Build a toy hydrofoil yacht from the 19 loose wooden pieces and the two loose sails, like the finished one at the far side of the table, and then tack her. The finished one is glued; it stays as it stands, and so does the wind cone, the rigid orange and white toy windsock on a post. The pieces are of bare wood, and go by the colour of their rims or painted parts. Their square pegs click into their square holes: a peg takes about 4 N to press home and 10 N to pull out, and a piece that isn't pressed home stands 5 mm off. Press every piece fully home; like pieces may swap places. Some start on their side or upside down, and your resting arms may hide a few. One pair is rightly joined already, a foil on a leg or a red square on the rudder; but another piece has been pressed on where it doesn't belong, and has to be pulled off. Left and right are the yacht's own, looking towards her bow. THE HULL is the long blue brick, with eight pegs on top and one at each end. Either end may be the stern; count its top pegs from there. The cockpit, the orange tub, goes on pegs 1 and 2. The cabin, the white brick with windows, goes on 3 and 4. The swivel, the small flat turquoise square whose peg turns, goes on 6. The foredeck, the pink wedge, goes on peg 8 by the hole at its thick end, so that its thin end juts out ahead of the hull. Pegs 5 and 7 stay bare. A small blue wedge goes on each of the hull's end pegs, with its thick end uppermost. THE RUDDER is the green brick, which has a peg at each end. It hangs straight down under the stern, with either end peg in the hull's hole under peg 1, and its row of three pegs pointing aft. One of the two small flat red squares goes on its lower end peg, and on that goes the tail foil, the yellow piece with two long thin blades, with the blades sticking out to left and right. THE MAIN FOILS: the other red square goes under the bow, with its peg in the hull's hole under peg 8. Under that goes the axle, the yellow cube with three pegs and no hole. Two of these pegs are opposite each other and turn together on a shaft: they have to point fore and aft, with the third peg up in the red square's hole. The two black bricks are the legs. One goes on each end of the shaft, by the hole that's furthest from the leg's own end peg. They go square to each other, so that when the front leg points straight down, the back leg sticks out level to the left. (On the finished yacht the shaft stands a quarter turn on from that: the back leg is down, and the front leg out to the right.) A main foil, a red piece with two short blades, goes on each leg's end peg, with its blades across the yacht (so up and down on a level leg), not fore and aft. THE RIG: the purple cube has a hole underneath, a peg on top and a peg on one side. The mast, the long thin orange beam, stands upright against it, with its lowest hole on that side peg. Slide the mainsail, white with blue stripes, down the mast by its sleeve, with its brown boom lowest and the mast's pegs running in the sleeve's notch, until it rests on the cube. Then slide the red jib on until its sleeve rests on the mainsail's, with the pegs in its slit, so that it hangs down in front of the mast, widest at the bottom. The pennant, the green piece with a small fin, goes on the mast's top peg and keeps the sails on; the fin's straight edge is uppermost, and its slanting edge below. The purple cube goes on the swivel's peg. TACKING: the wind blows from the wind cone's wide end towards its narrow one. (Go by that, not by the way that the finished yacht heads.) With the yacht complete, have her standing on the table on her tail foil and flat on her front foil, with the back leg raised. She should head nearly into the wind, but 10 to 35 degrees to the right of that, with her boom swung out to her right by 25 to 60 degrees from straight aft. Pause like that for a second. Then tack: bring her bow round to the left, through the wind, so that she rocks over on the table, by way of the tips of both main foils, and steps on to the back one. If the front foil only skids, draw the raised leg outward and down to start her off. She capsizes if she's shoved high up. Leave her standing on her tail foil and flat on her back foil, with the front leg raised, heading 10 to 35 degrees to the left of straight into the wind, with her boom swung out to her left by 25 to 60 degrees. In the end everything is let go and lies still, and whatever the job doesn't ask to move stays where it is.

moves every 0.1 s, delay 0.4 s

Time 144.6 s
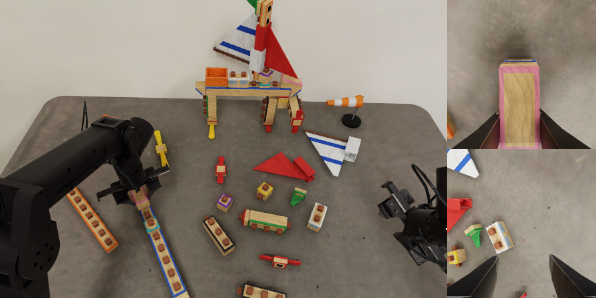C550 R587636320499587548551542425044 L454667350500600499588500547031

L499519496498502502490
L500518496493498499490
L500516496490494497490
L500516496491495497490
L501516496494497498490
